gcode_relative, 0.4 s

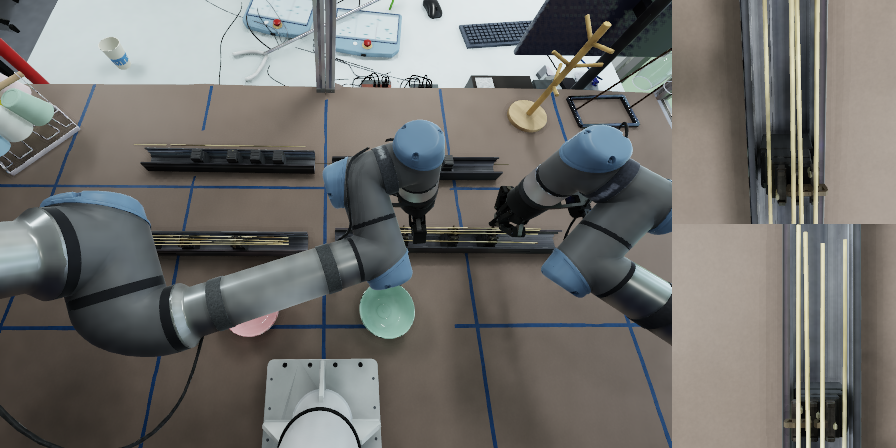R 433 -429 126, 0 0 -100, -100 1 0, 0. L 437 -227 136, 0 -23 -97, 100 -1 0, 88. Camera 164 -16 808, 37 -2 -93, -1 -100 2

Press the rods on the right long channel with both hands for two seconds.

T1 G91 G1 X-0.8 Y0.0 Z-19.0 A0.0 B0.0 C0.0 S0.0
T2 G91 G1 X0.0 Y0.2 Z-23.6 A0.0 B0.0 C0.0 S15.1
